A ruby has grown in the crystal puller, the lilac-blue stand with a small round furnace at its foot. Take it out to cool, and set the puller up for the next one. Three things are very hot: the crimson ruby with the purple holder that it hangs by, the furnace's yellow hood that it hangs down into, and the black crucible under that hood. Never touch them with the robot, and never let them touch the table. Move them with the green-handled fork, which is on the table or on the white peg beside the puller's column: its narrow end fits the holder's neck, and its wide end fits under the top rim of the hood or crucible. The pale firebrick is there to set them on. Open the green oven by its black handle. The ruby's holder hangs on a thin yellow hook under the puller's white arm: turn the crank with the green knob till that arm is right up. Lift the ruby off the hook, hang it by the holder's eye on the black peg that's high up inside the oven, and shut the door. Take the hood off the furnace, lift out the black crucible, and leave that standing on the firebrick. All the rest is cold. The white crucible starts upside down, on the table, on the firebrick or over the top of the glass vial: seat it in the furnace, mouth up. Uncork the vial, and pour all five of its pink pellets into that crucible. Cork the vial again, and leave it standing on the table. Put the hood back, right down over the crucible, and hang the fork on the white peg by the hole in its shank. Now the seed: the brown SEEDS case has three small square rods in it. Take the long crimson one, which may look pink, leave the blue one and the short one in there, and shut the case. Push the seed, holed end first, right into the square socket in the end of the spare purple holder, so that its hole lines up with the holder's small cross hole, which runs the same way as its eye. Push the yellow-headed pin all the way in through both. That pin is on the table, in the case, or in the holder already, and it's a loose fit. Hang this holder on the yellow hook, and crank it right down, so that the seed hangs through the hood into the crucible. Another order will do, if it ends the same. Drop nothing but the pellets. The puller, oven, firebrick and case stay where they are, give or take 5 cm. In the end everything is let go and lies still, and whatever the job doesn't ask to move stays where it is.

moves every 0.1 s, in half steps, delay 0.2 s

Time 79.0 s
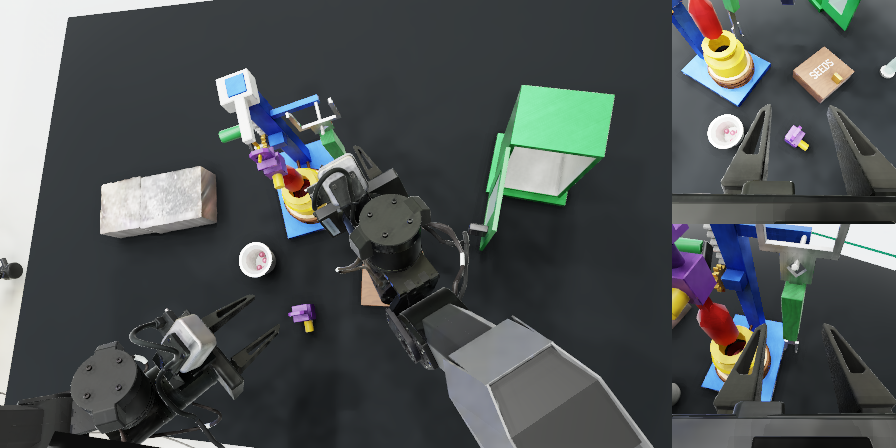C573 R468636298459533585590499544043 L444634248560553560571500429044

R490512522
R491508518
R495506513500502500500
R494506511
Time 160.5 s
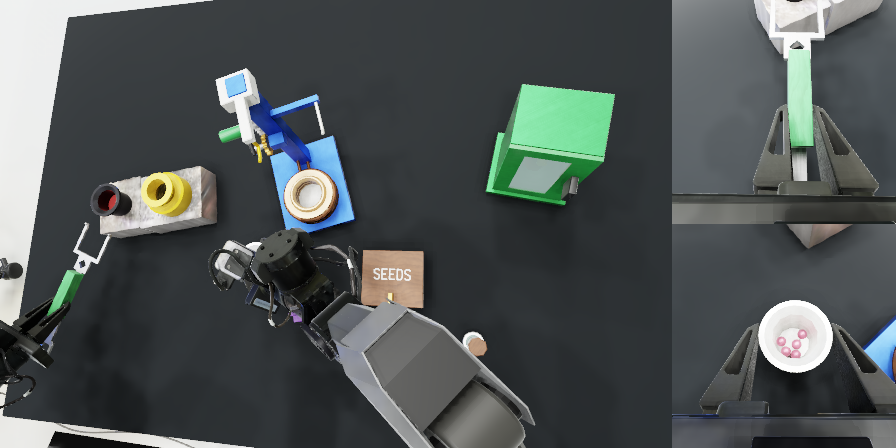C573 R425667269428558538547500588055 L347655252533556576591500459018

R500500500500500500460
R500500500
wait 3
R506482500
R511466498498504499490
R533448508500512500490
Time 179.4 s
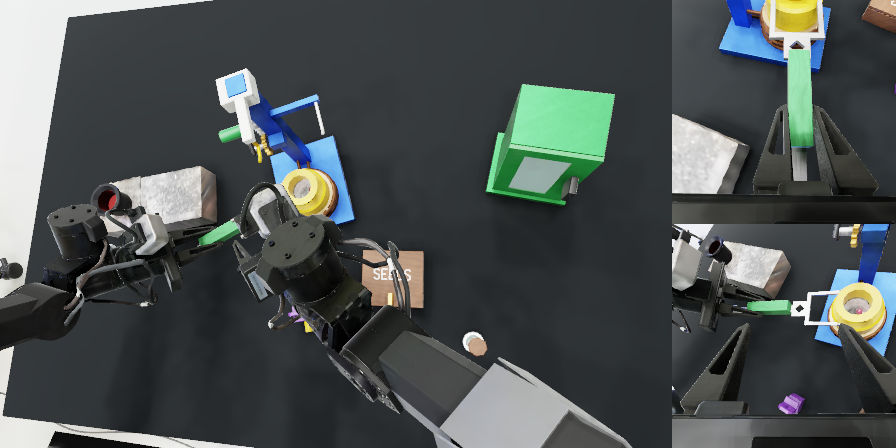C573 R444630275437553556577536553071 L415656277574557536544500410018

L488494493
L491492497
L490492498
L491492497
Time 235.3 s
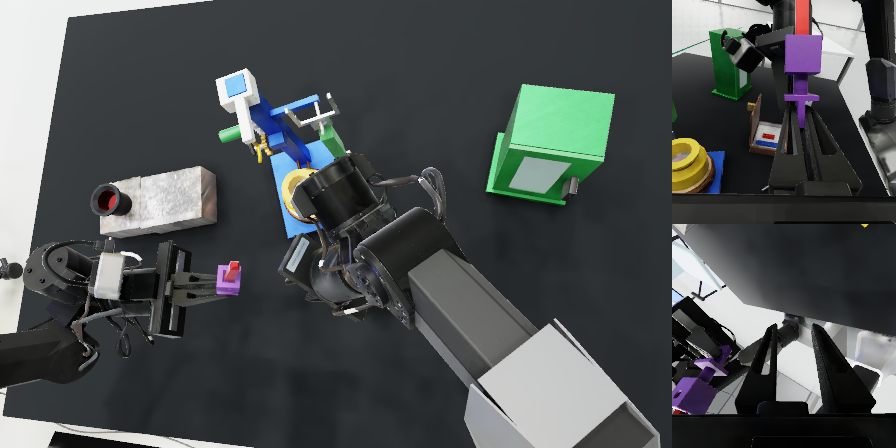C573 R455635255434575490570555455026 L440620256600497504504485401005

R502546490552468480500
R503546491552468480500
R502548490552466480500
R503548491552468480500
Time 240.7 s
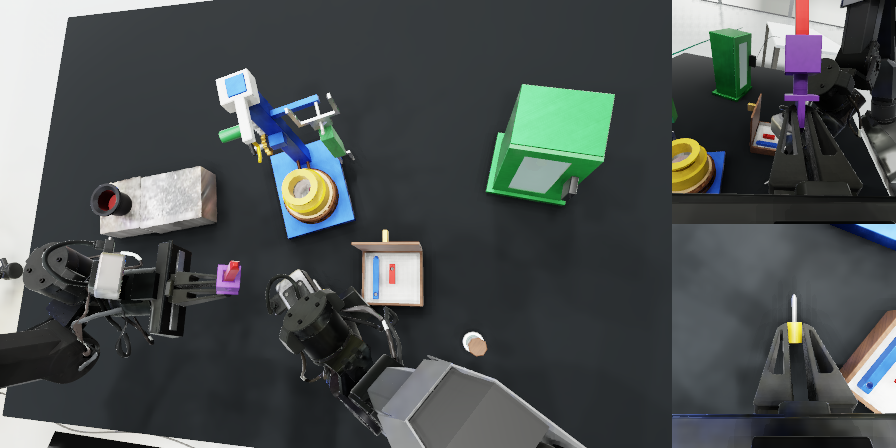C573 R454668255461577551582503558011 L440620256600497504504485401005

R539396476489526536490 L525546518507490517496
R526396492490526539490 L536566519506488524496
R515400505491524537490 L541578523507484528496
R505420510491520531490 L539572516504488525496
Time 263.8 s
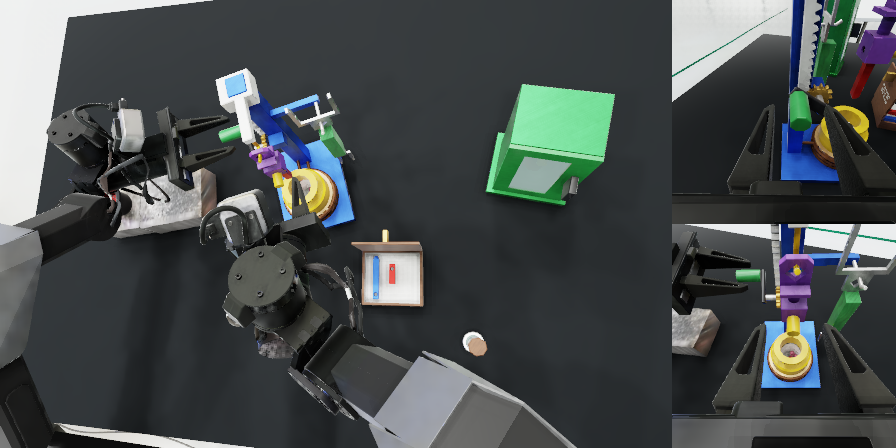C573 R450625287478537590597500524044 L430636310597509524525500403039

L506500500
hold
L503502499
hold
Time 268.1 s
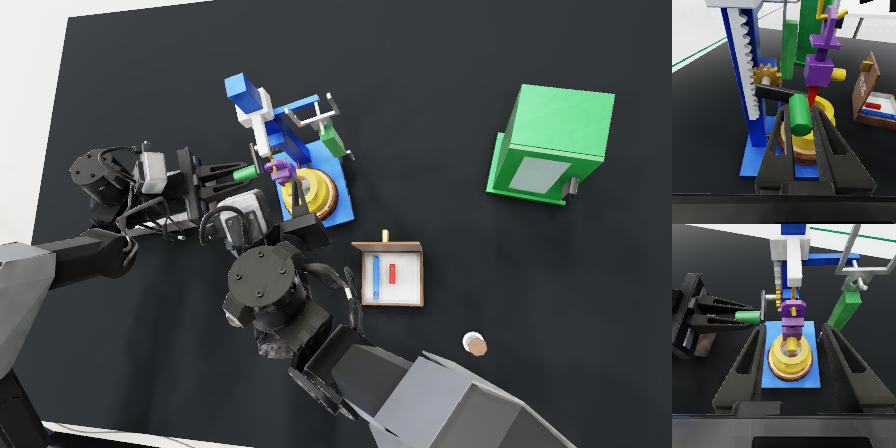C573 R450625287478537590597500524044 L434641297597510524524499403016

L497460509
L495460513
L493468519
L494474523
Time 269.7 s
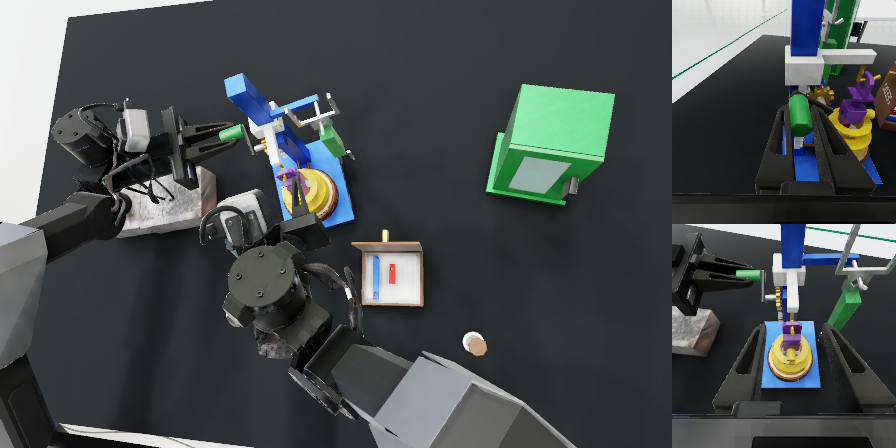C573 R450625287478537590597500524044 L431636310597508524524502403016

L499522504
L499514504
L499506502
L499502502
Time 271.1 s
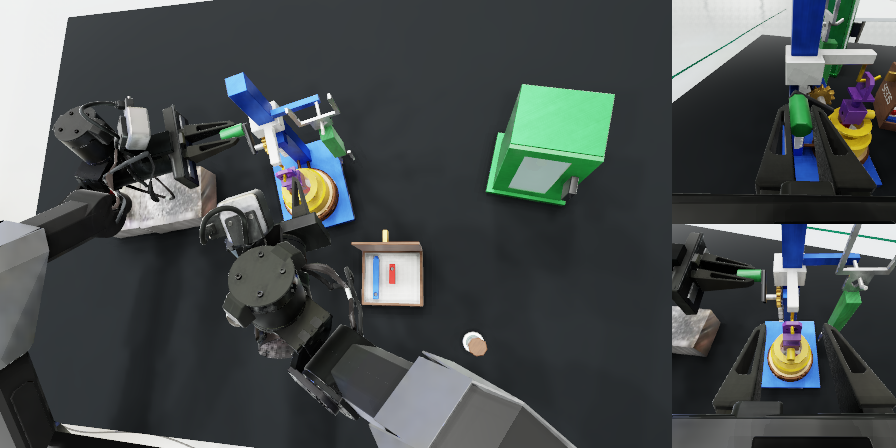C573 R450625287478537590597500524044 L431636311597508523523501403016

R539516491471510498487 L495500496501502498514
R549518488465512496500 L492500493
R552520487463510495500 L479498493
R551522489463510495500 L469492491
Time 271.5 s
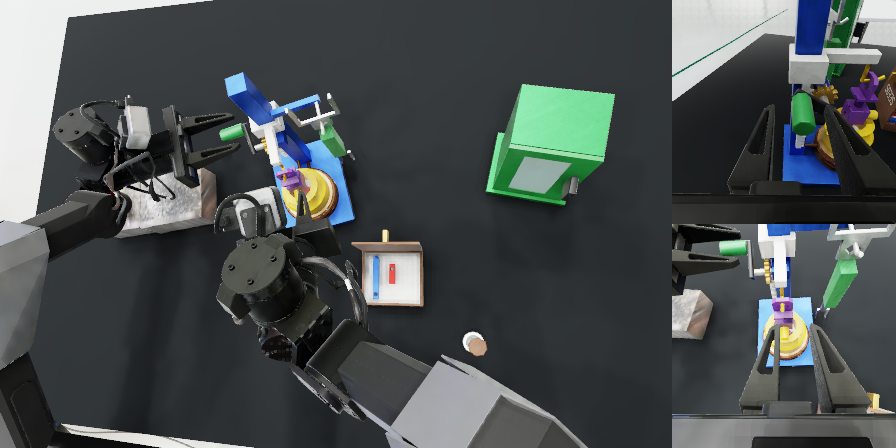C573 R455629284482553583598503519022 L431637311596509525525500403039

R550526486462510495500 L462488493
R550530484458510493500 L462484493
R553532483456512493500 L474488495
R553538483454514492500 L484490496
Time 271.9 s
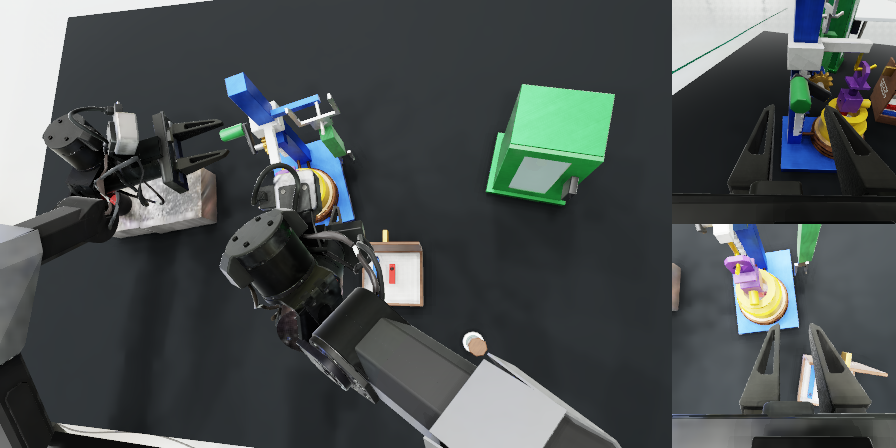C573 R465634280489574566599504511022 L425637309597509525525499403039

R550538484456512493500 L493492495
R550536486460510494500 L497492497
R540530489468510495500 L498492499
R532524493474510495500 L498492499
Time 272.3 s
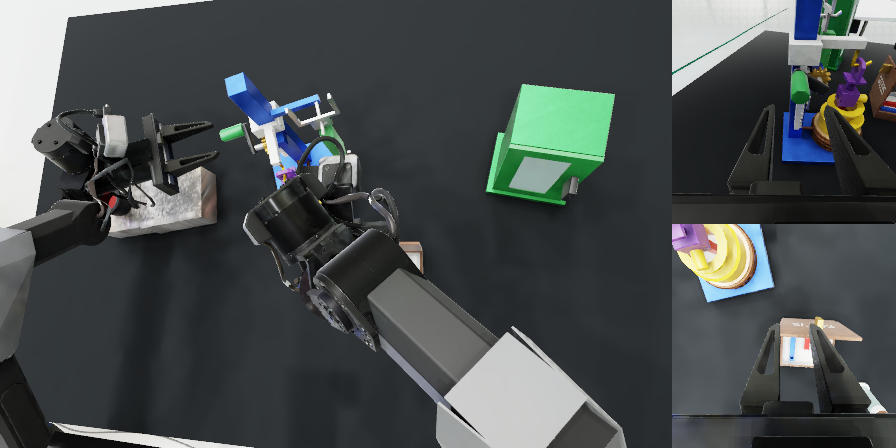C573 R475641275497592540600503502022 L423637309596509525525499403039

R518516496484506496500 L498492499
R513512500490502498500 L499494497
R504508499 L498494499
R504504501 L500496500
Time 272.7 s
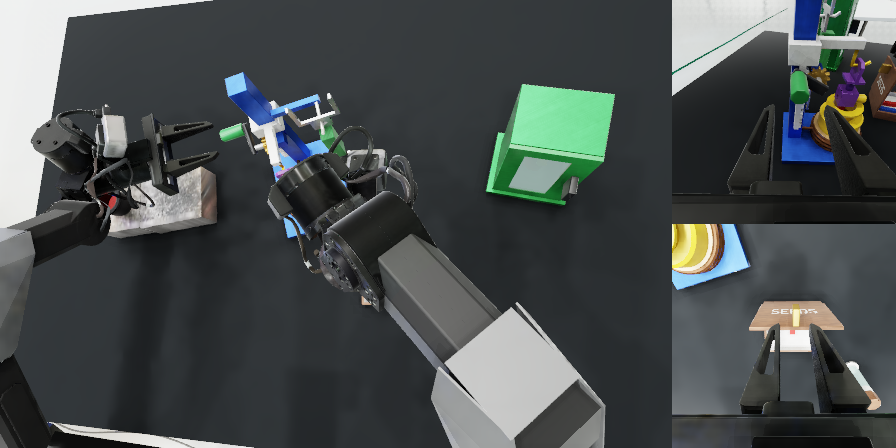C573 R480644273500597525600500497022 L422637309596509525525500403039

R502504501
hold
hold
hold
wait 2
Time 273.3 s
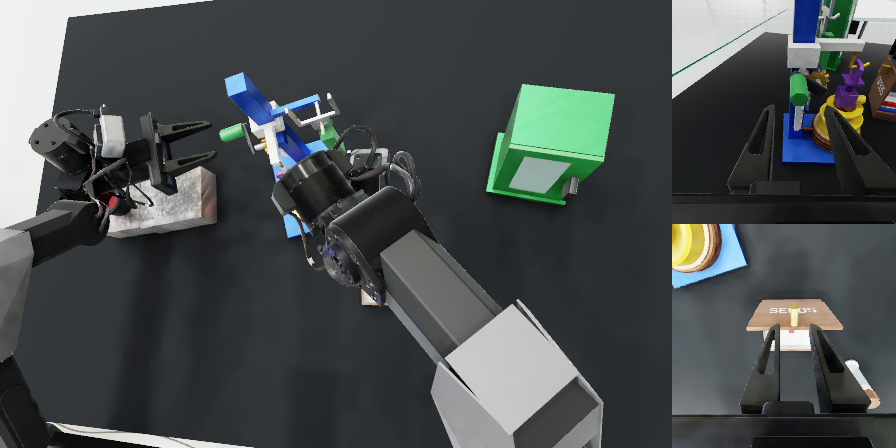C573 R481645273500597524600501497022 L422636309597508525525500403039

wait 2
R501514503
R501524503
R504522501
R502518501501498498500
R501516504
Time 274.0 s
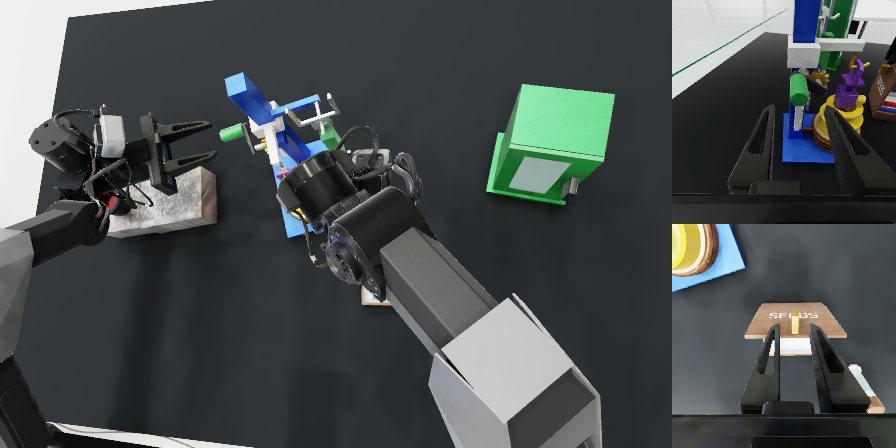C573 R481648274500597524600501496022 L422636309597508525525500403039

R501514503
R503514503
R501514503
R502508501
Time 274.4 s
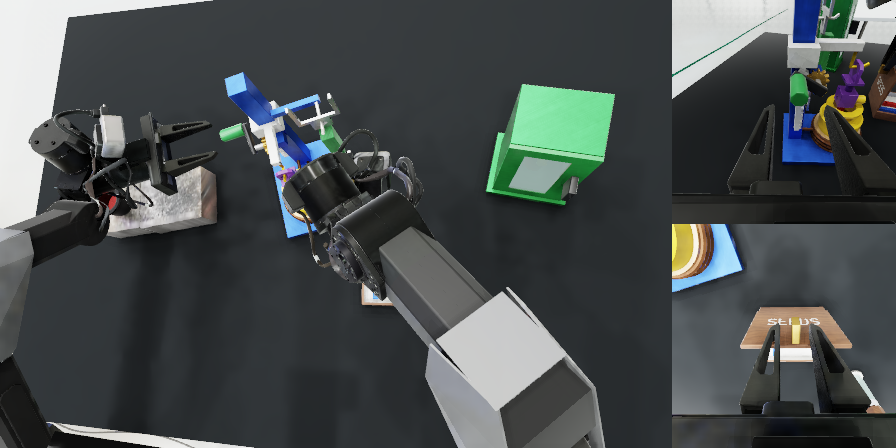C573 R481651275501597524600500497022 L422636309597508525525500403039

R502508501
R501510503
R502506501
hold
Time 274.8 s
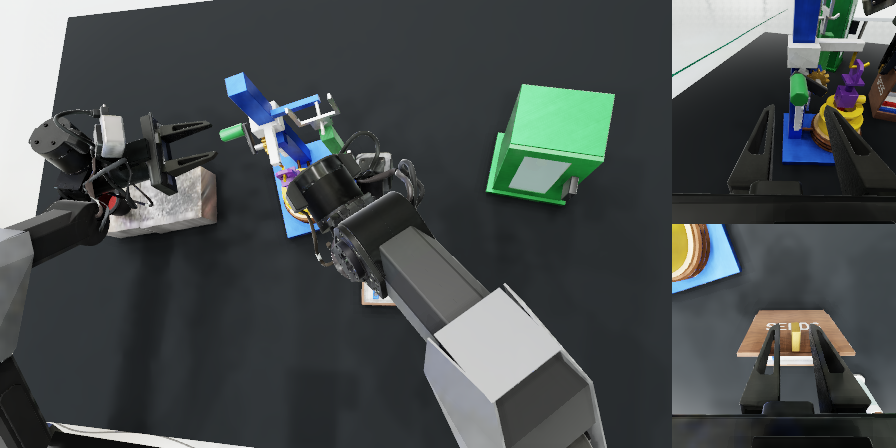C573 R481653275501597524600500497022 L422636309597508525525500403039

hold
hold
hold
R500500500498500499495
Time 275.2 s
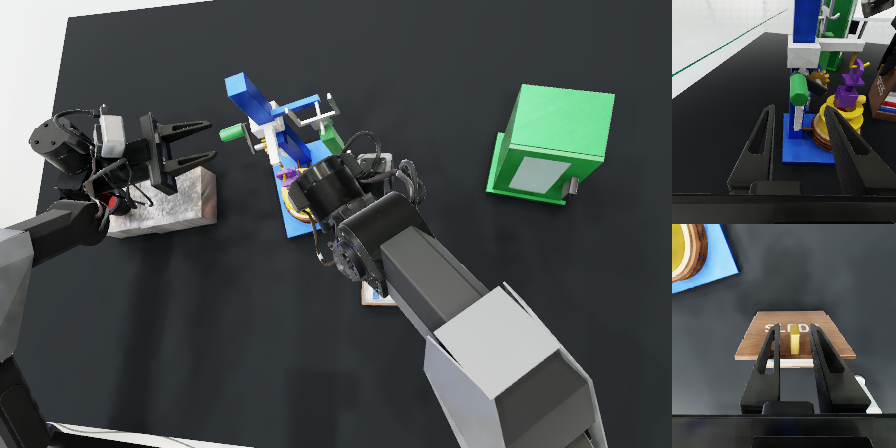C573 R481654275501597524600500497022 L422636309597508525525500403039

R500500500498500499495
R499500502500500500495
R500502500500500500495
R500502500500500500495
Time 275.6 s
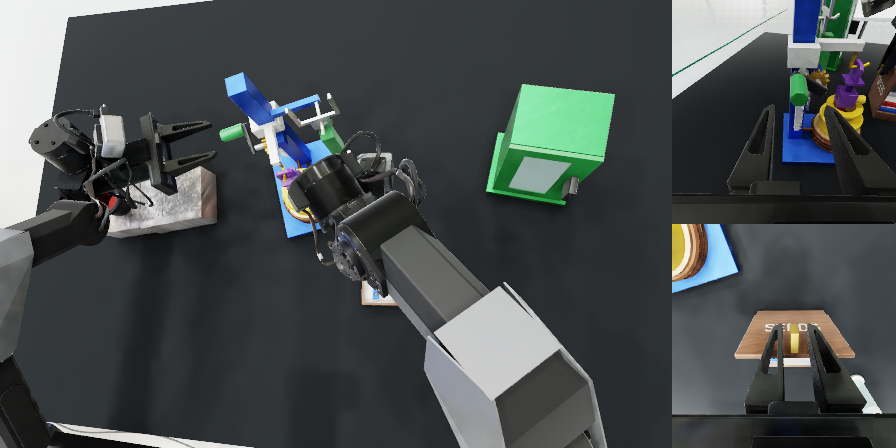C573 R481653275501597524600500497018 L422636309597508525525500403039

R500500500500500500495
R500500500500500500495
R500500500500500500495
R500500500500500500495
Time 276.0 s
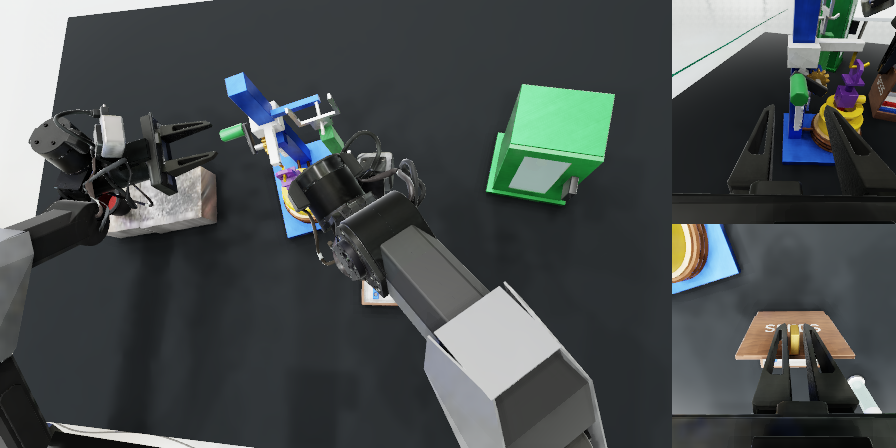C573 R481653275501597524600500497011 L422636309597508525525500403039

R500500500500500500495
R500500500501500498495
R500500500501500498495
R498500499500500500509
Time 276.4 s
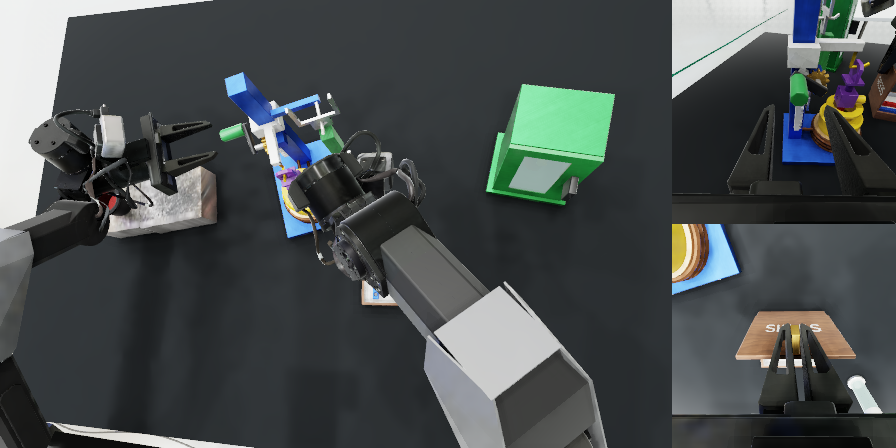C573 R481653275501597524600500497007 L422636309597508525525500403039

hold
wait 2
R500498489509500499500
R499494478515500499500
R498494459521500501500
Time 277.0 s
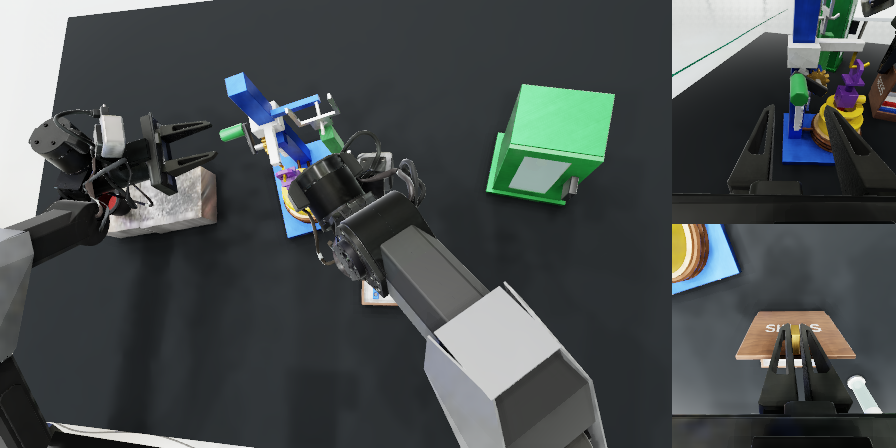C573 R481653275501597525600500497007 L422636309597508525525500403039

R499496451527500501500
R499504444530496500500
R497508444530494500500
R498516446527496501500
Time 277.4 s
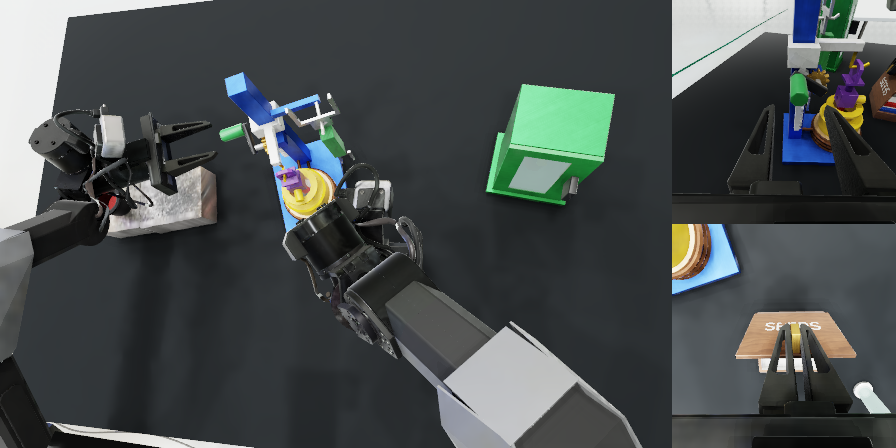C573 R481653270503590543600499495007 L422636309597508525525500403039

R499520451525496501500
R499526457523496500500
R499530461523496500500
R499532468522498499500
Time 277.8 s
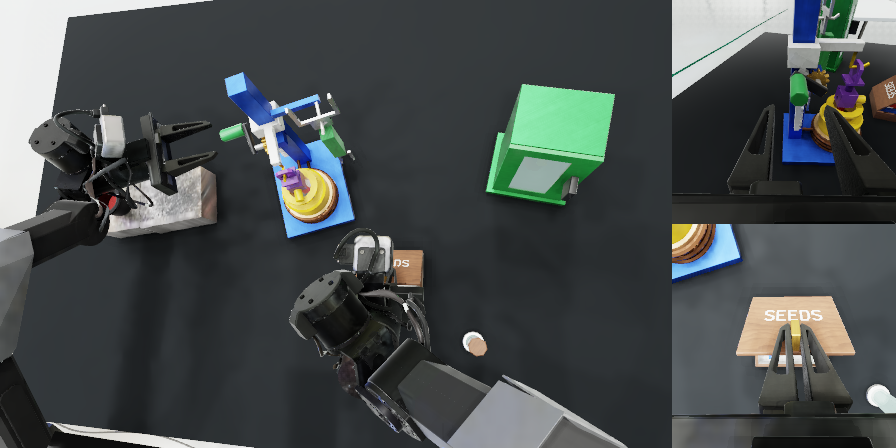C573 R481656262503579561600500495007 L422636309597508525525500403039

R500534470520498499500
R499526478510496497500
R500524483507498498500
R500518489511500500500
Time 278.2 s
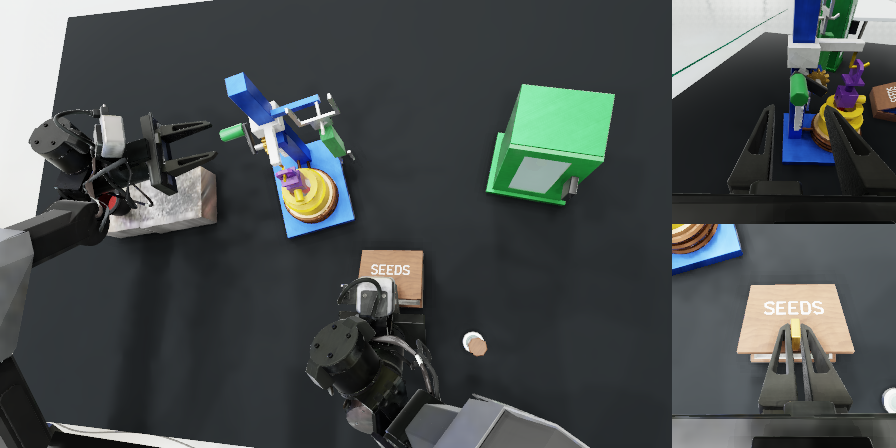C573 R480661257503568573600500496007 L422636309597508525525500403039

R500520487511500500500
R500520489509498499500
R500522489507498498500
R500524489507498498500
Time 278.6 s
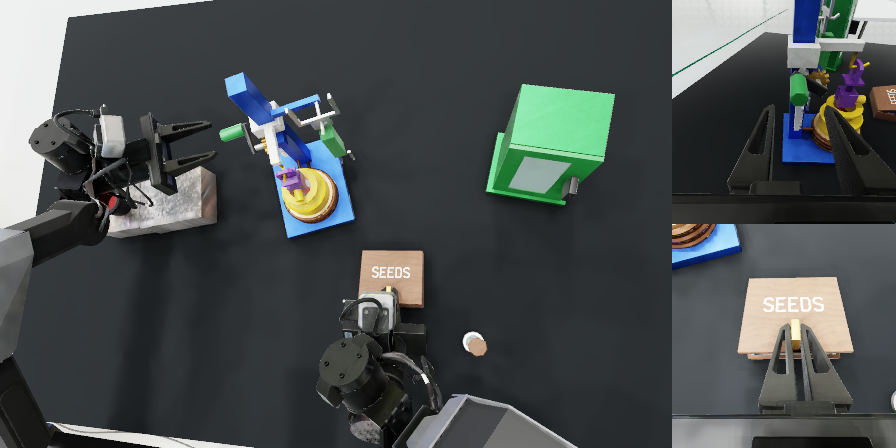C573 R480663256503562579600501496007 L422636309597508525525500403039

R499518491
R500516494503498499500
R501512496504500499500
R499510496
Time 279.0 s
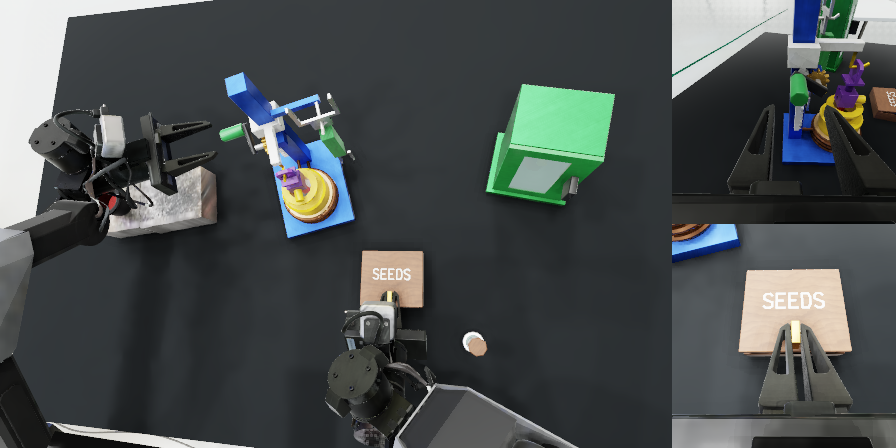C573 R480666255503558582600500496007 L422636309597508525525500403039

R499508497
hold
hold
hold
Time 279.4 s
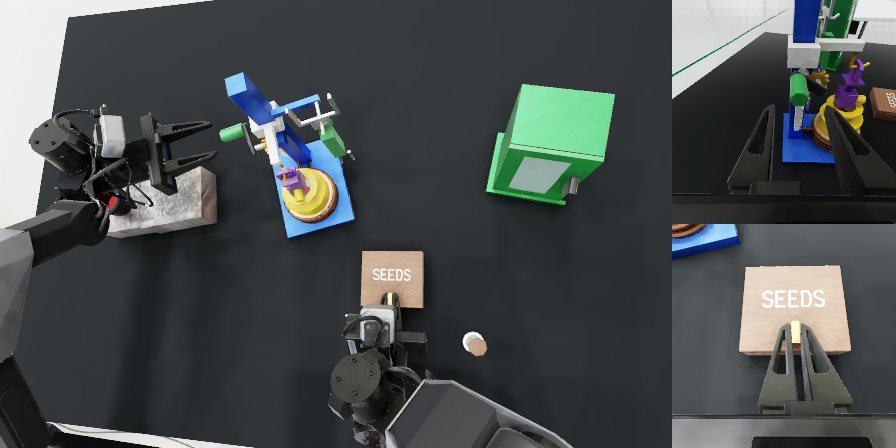C573 R480667254503556583600500496007 L422636309597508525525500403039

R501502498500498500515
R501502498500498500515
R500500500500500500509
hold
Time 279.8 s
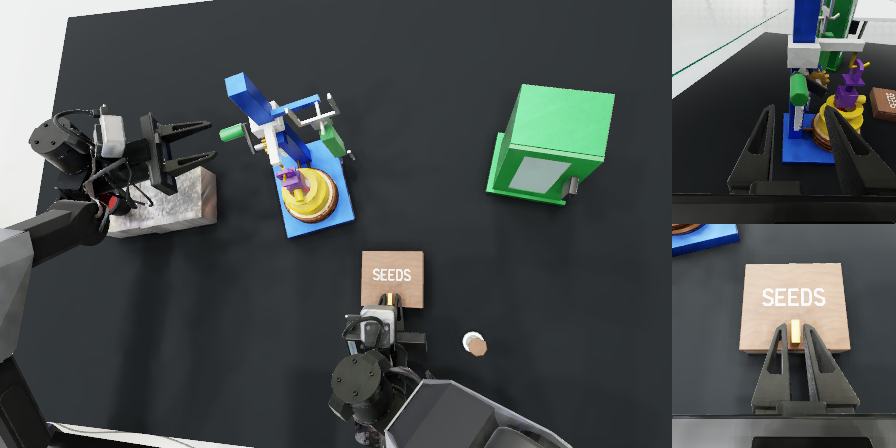C573 R481668254503557582600500497016 L422636309597508525525500403039

R499496502
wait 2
R499494496
R500490489501502503500
R498478476
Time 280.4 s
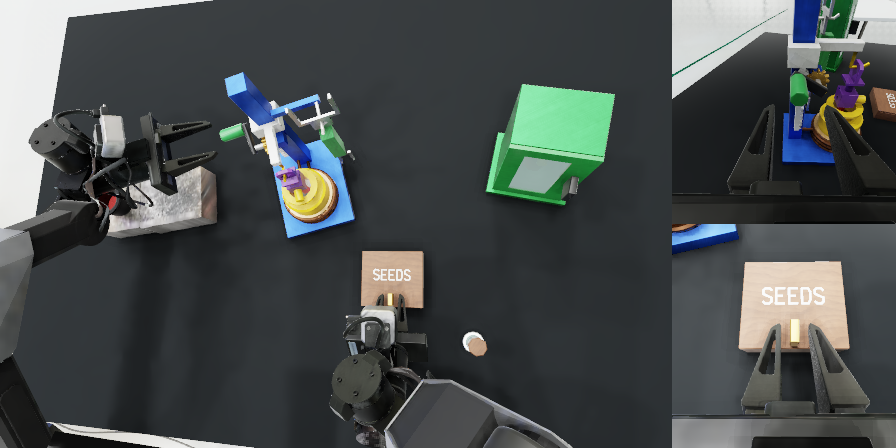C573 R481668254503557582600499497021 L422636309597508525525500403039

R497470463
R495466456
R495466456
R493470461
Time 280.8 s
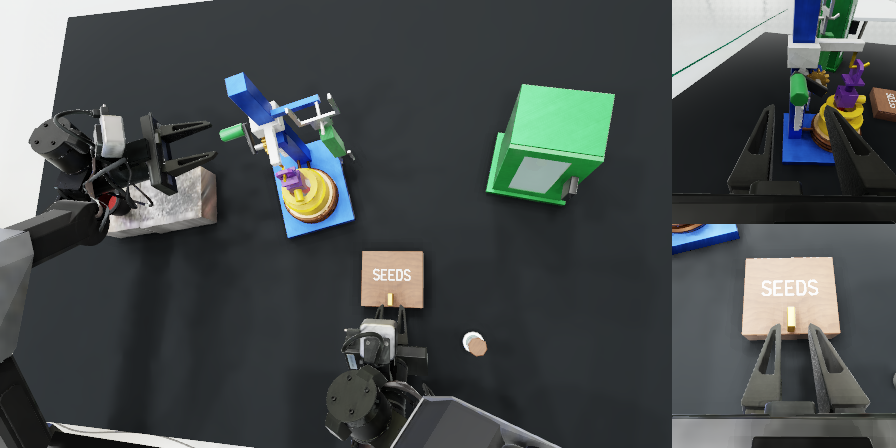C573 R481664249504556582600500495021 L422636309597508525525500403039

R494474468
R497482480
R496488488
R498494493
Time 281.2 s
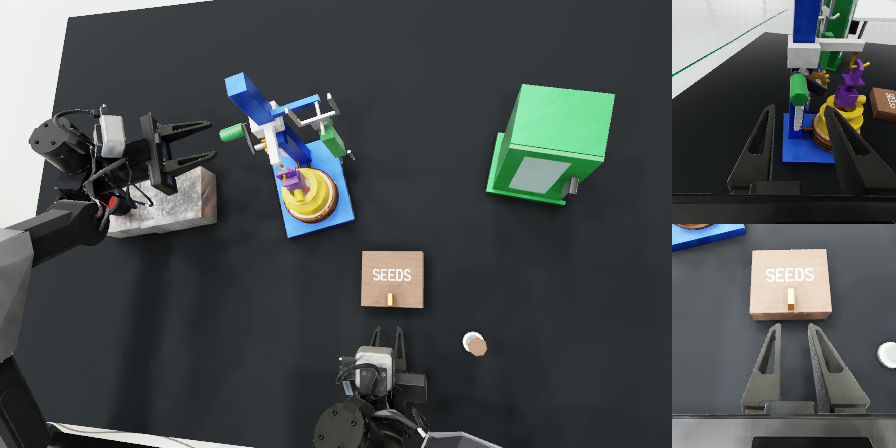C573 R480659242504556582600500496021 L422636309597508525525500403039

R499496497
hold
hold
hold
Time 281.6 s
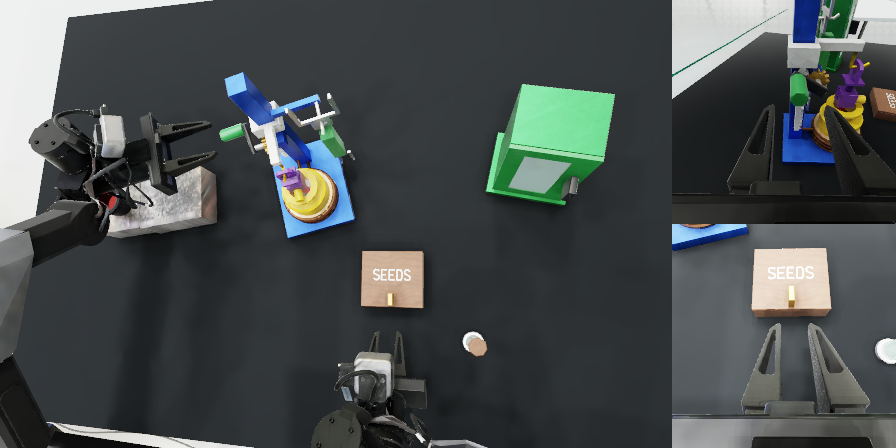C573 R480659241503556582600500496021 L422636309597508525525500403039

hold
hold
hold
hold
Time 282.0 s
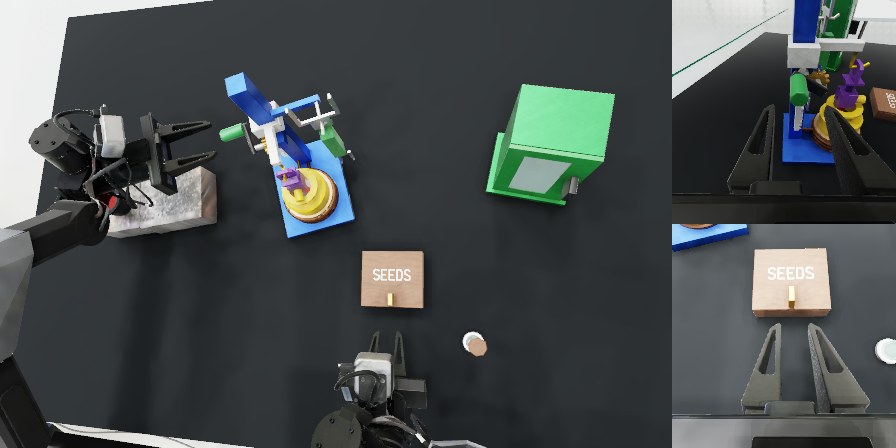C573 R480659241503556582600500496021 L422636309597508525525500403039

hold
hold
hold
hold
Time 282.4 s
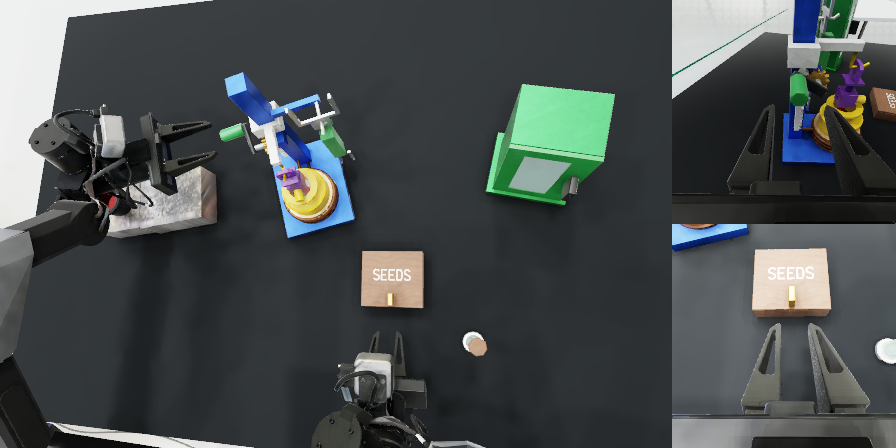C573 R480658241503556583600500496021 L422636309597508525525500403039

hold
hold
hold
hold
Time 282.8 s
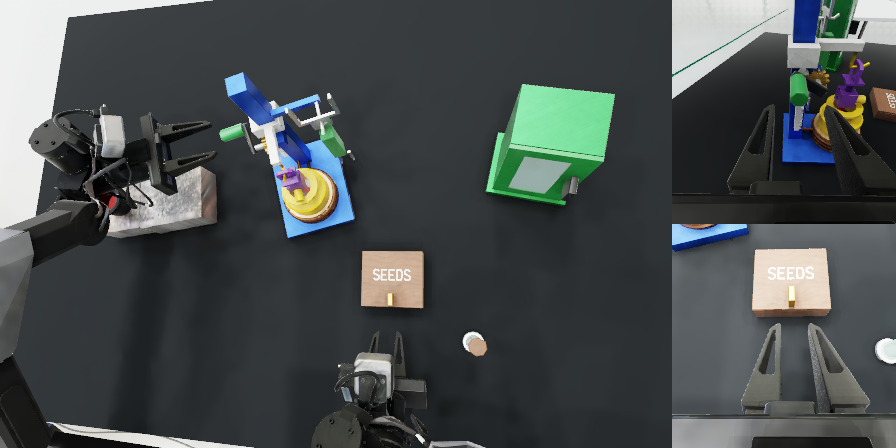C573 R480658241503556583600500496021 L422636309597508525525500403039

done
